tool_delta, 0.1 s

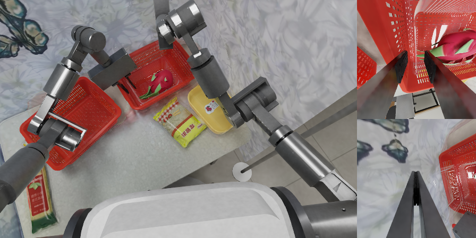R -62 649 652, -10 60 79, 8 80 -59, 0. L -210 903 488, 32 94 -10, 83 -23 51, 29. Camera 997, 0 93 36, 100 0 0

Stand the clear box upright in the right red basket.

R500500500500500500500 L495501467500501499505
